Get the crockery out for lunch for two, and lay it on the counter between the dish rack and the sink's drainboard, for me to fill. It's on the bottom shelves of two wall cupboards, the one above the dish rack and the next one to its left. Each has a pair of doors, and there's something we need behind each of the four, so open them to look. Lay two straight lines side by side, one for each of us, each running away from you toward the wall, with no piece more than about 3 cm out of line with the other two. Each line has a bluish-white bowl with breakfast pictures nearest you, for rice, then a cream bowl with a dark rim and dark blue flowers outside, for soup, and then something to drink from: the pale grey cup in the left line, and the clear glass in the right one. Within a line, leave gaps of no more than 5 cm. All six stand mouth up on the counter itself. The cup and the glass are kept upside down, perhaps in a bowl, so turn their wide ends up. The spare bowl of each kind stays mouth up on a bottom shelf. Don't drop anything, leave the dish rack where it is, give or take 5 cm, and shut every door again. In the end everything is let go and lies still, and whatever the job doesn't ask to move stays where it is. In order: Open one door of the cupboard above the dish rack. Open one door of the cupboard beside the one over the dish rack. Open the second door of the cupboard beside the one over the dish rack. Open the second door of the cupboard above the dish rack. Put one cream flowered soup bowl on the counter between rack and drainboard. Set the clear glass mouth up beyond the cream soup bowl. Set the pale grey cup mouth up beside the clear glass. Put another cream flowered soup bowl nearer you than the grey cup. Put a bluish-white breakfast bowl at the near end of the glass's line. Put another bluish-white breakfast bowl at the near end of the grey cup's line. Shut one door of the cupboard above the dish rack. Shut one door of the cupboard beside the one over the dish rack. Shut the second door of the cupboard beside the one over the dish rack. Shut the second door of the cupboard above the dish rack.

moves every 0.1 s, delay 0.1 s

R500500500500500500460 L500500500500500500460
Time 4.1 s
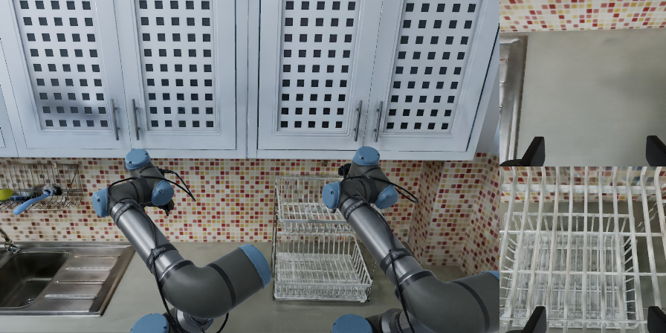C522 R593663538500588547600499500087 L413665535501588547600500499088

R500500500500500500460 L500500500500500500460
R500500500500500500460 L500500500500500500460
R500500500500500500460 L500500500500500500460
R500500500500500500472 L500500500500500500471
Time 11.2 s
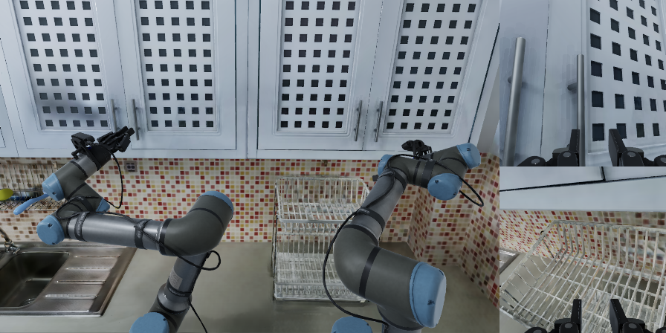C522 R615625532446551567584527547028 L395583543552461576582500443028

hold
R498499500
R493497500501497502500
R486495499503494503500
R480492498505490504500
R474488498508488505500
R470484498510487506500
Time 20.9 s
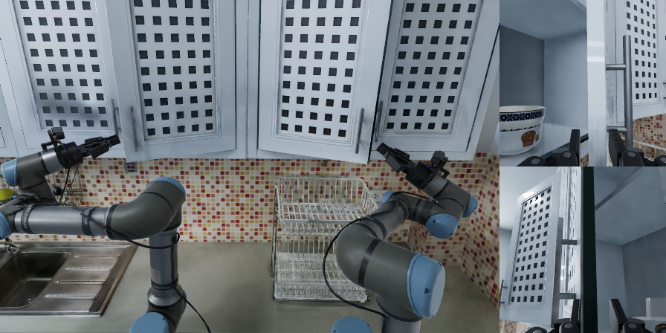C522 R610591522425452546552500585028 L391586524584480550551500414028

R506501515500493500500 L496503513500505500500
R506501515500494500500 L496503513500505501500
R505501514500494500500 L496503513500505500500
R505502514500494501500 L496504513500504501500
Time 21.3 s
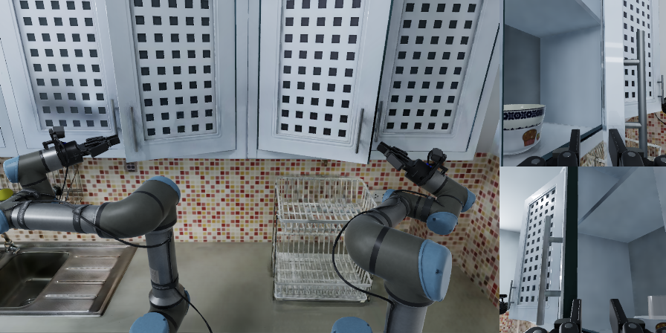C522 R611591528422452540545500589028 L389587528587480545546500411028

R505502515500493501500 L496504513499504500500
R506502515500494500500 L496504513500504500500
R499498511500496500500 L502501511500503500500
R492494508 L509499508
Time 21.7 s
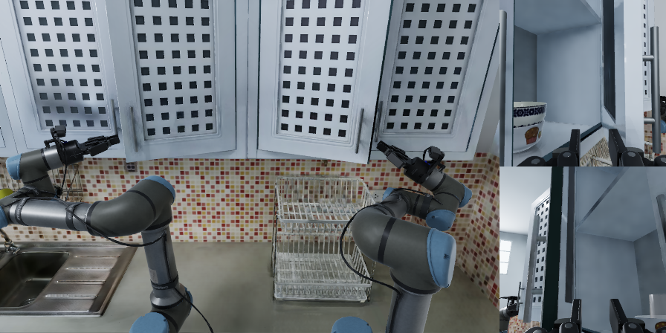C522 R613592533419452534538501592028 L388588533589480541542500409028

R486491506 L514497506
R486491506 L516496506
R486491505 L515497506
R487491505 L515497506
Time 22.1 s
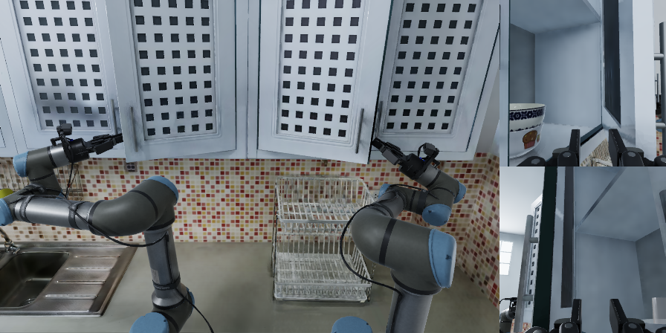C522 R609590535419451533537501593028 L392587535590481540541500409028

R488494499501499499500 L513500499500501500500
R489498494501498499500 L511501492500502501500
R489500489500497499500 L509503486499503501500
R489501489500497500500 L508504485499504501500
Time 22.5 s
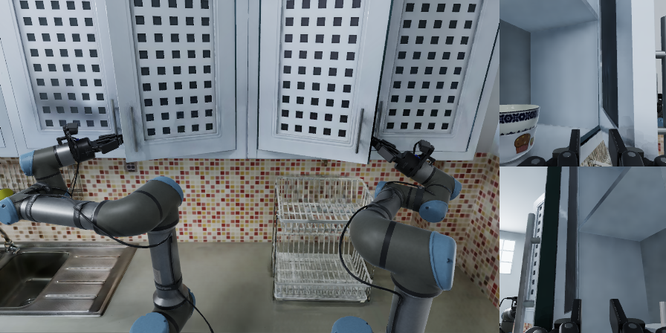C522 R605588535418452532536500593028 L397587535590481539540500408028

R490500489500497500500 L508504485499504501500
R493500493 L506503490
R493501492500497500500 L506502490500502501500
R493503489500496500500 L506503489500503500500
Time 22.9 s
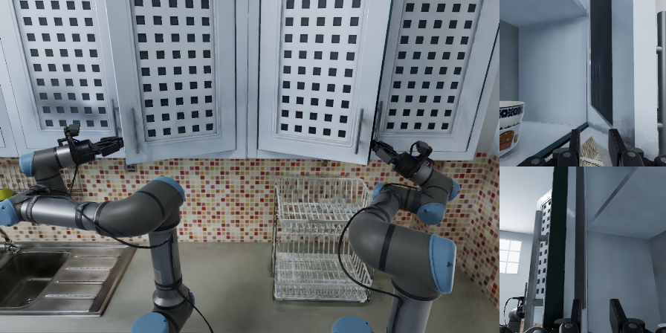C522 R602588531417452529533500594028 L399589530592483535536500407028

R491504485500495500500 L508504486500504501500
R491503485500496499500 L508504486500504501500
R491503486500496499500 L508504486500503501500
R491503486499496499500 L508504486500503501500
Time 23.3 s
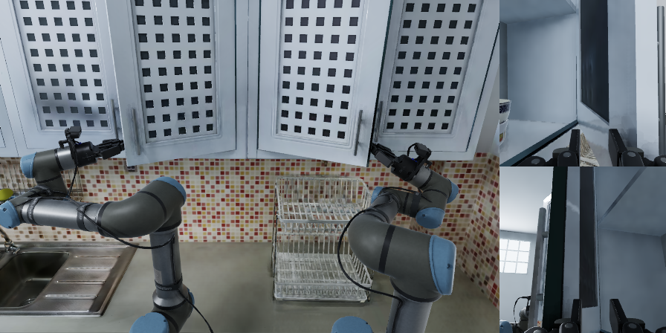C522 R599590527416452525528500596028 L402590526593483531532500405028

R490503487499496500500 L510504487500504501500
R489503487500495500500 L511504487499504502500
R488503488500495500500 L511504488499504501500
R488503488500495499500 L511503488499504501500
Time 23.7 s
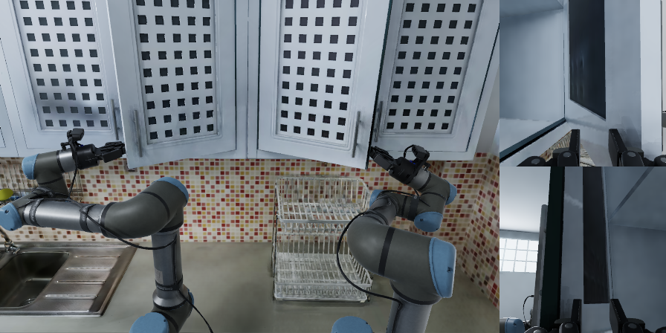C522 R596591522414453520523500597028 L406591521595485527528500404028

R488503489500495499500 L511503488500505501500
R488503488500495499500 L512503488500505502500
R488503489500495500500 L513503489500504502500
R487502490500496500500 L513503490500503501500
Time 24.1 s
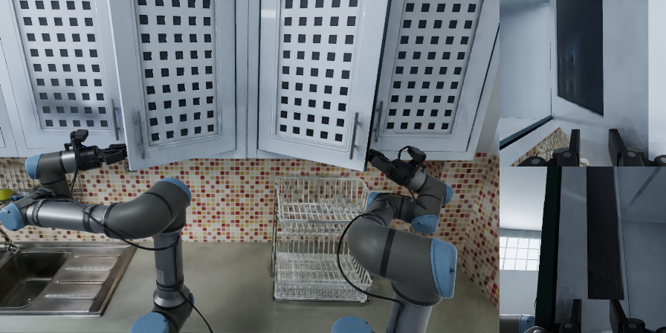C522 R592592518412454515517500599028 L410592517597487522522500403028

R486502491500495500500 L514502490500503501500
R485502491500495500500 L514502490500504501500
R485502491500495500500 L514502490500504501500
R485501491500496500500 L514503490500504501500
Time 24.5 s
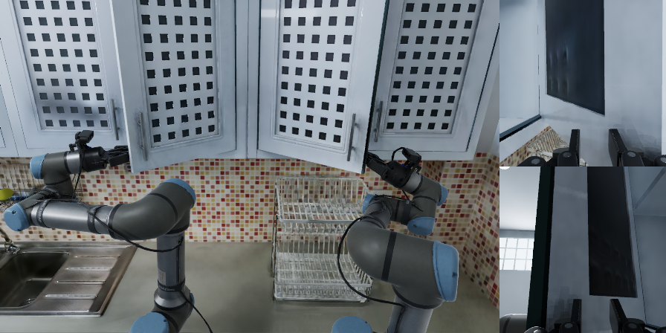C522 R587593514412454510511500599028 L415593514598488518518500402028

R486501492500496499500 L514502491500503501500
R485501492500495499500 L515501491500503502500
R485501493500495500500 L515501492500503502500
R484500492500495500500 L515501492499503501500
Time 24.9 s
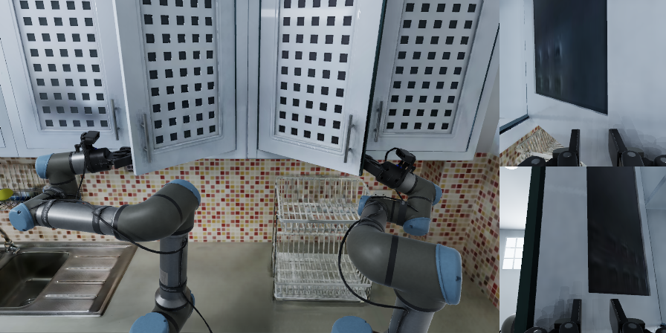C522 R582594511411455505505500600028 L420594511598489515515500401028

R485500493500495500500 L514501492499503501500
R485500493500495500500 L514500492
R485501494500495500500 L515500492500503502500
R484500494500496500500 L516500493
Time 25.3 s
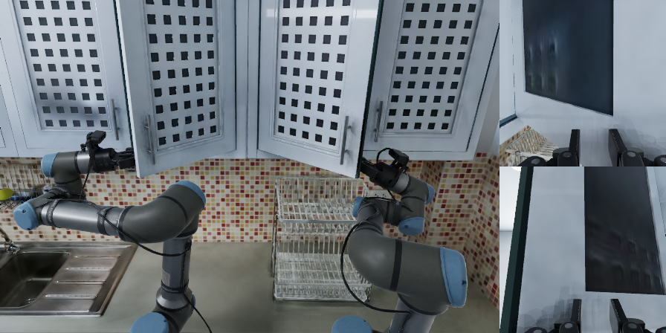C522 R576594509411454499499500600028 L425594508599491512512500401028

R484500494500496500500 L516501493500503501500
R484500494500496500500 L515501494
R484500495500495500500 L515500494500503501500
R484500495500495500500 L515500494
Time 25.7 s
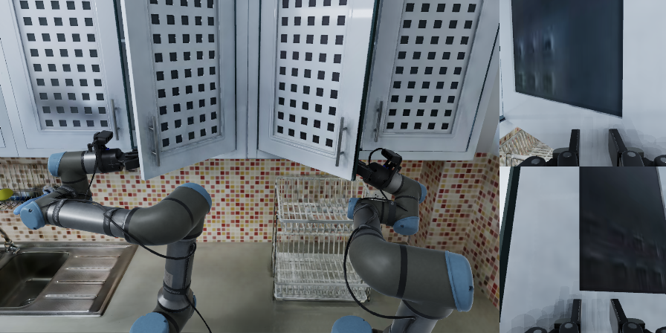C522 R571594506411454494494500600028 L430594506599492509509500400028

R484500496500495500500 L516500494500502502500
R485500496500496500500 L516500494
R484500496500496500500 L516500495
R484500496500496500500 L516500495500501501500
